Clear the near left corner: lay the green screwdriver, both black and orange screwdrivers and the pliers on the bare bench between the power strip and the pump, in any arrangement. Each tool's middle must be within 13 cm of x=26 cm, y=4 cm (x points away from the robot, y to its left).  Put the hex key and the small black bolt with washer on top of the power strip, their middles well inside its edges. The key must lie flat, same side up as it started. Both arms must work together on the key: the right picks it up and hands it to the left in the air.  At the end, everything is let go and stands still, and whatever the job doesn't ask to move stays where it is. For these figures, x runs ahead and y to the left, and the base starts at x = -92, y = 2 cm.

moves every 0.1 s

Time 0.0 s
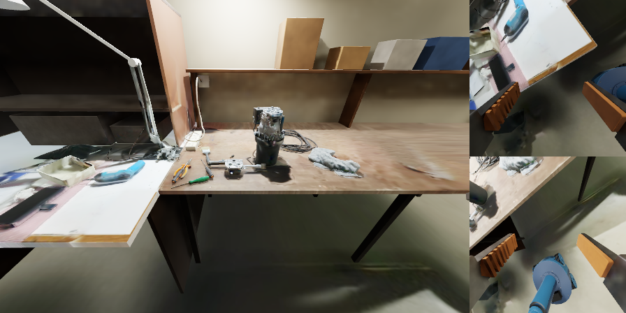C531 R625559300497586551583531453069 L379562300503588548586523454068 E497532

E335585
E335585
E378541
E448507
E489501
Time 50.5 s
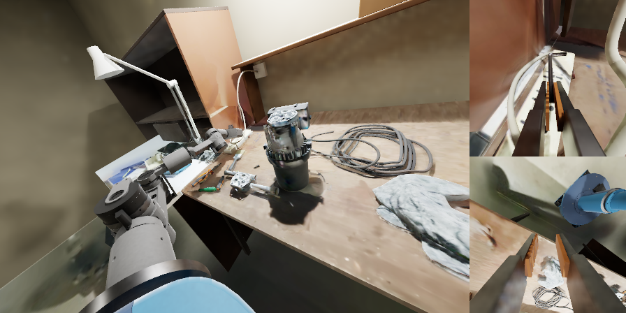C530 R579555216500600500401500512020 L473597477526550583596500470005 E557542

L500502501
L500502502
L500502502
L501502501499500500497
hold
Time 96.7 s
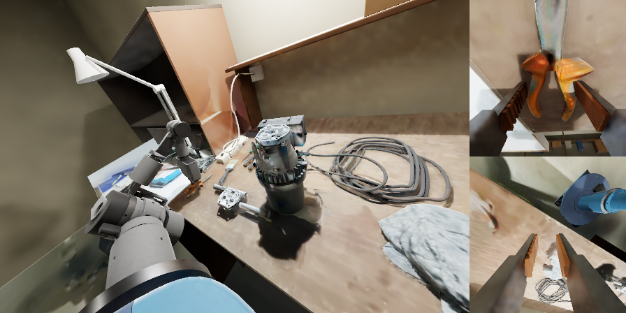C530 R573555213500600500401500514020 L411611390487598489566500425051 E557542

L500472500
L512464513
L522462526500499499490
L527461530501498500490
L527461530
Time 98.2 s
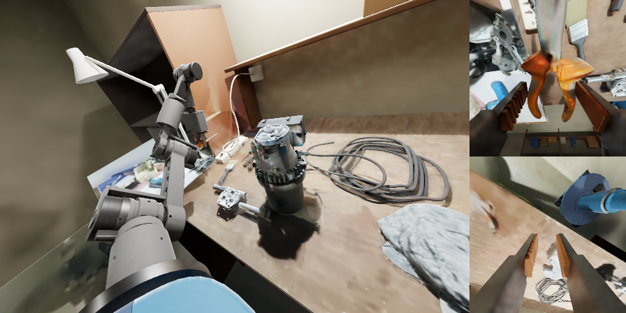C530 R573555213500600500401500514020 L433572416487599489570501429051 E557542

L527507503502500500490
L553514502504500501490
L575524497503501501490
L589534488502501501490
L594543476500500500490
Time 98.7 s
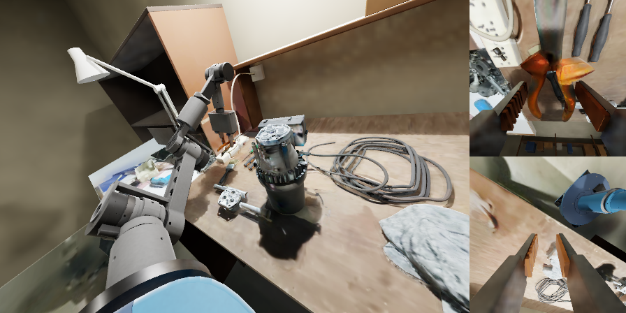C530 R573555213500600500401500514020 L468584413487599494571505430051 E557542

L590549465497500499490
L578548458496500499490
L559540460496500499490
L534525474496500499490
L512510490
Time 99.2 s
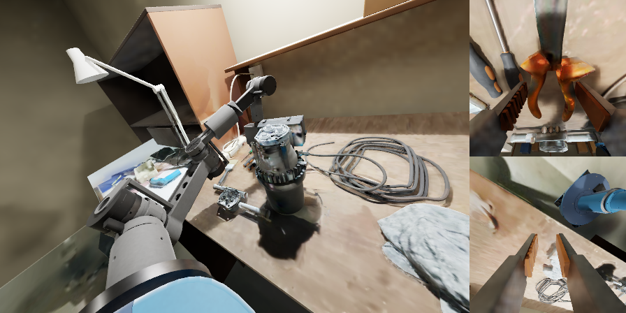C530 R573555213500600500401500514020 L499603396488599487571499430051 E557542

L502502498
hold
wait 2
L500507500
L500513500
L499514500
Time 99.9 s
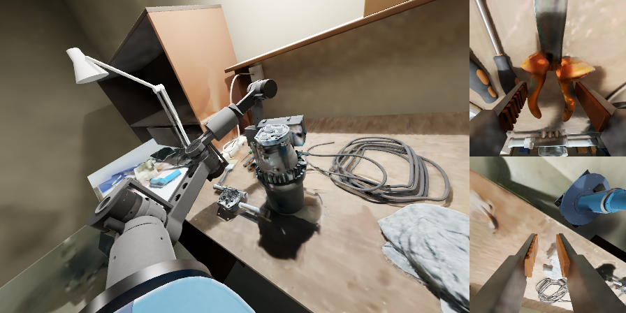C530 R573555213500600500401500514020 L499606396489599487572499430051 E557542

L499514500
L500508500
L500506500
L500508500
L499507500
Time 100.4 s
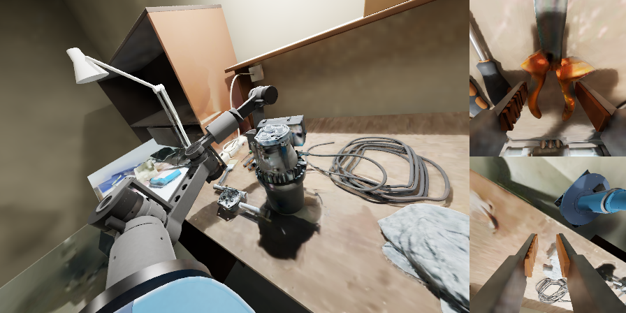C530 R573555213500600500401500514020 L499611396489599487572499430051 E557542

L499504500
L500502500500500500514
L500501500500500500511
L500500500500500500508
hold
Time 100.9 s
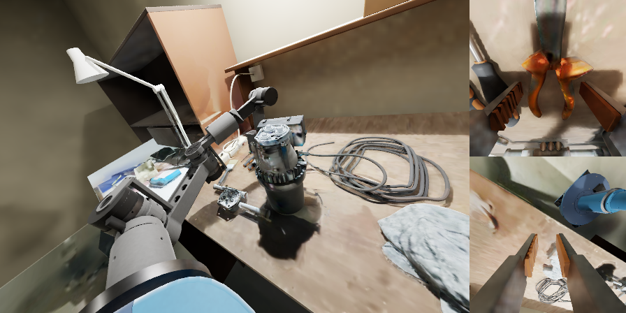C530 R573555213500600500401500514020 L499611396489599487572499430062 E557542

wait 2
L500486500
L500472500
L484465499501500500479
L467462499500500500479
L460461501500500500495
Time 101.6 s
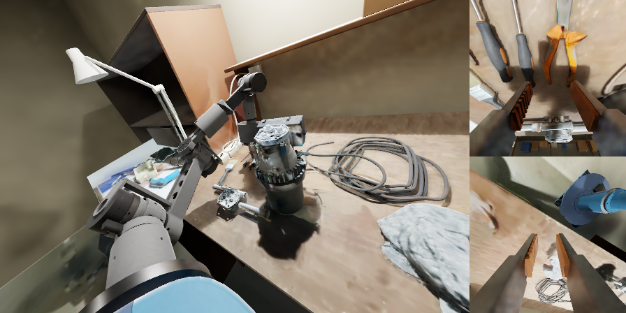C530 R573555213500600500401500514020 L490596396488599488572500430041 E557542

L460462501
L477478500
L494494500
hold
hold
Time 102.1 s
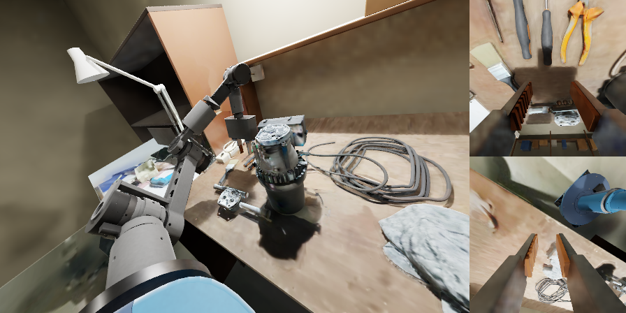C530 R573555213500600500401500514020 L482588396488599488572500431041 E557542

hold
hold
hold
hold
hold
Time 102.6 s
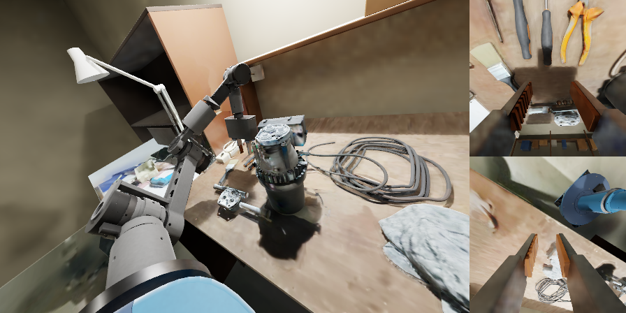C530 R573555213500600500401500514020 L482588396488599488572500431041 E557542

hold
hold
hold
hold
hold
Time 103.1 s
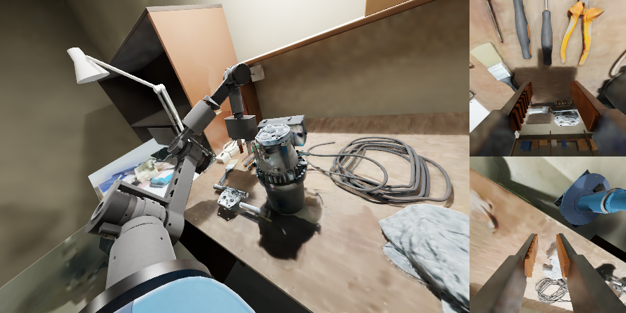C530 R573555213500600500401500514020 L482588396488599488572500431041 E557542

done
